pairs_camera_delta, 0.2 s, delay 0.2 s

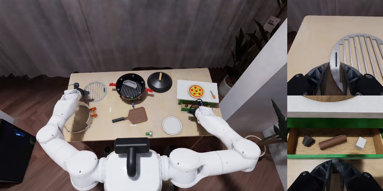R 383 122 1290, 6 -1 100, 99 10 -6, 12. L -470 -25 1366, -5 -16 99, 100 -9 4, 20. Camera 1224, -1 -50 -87

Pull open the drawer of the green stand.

R: position x=-4 y=+22 z=-12 rotation rx=-0.3 ry=-0.1 rz=+0.0 grip=-12 | L: position x=+0 y=+0 z=+0 grip=+1
